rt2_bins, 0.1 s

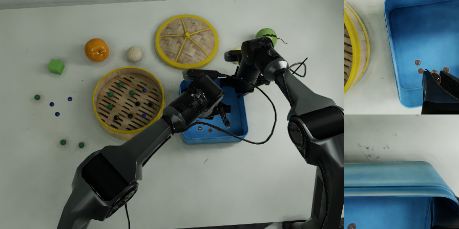R 423 -196 26, -8 0 -100, -2 -100 1, 3. L 341 -59 99, 17 -6 -98, -18 -98 3, 15. Camera 56 34 855, 35 -1 -94, -7 -100 -1

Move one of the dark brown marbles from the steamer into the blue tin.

0 128 128 128 128 128 128 255 126 124 120 129 130 129 233
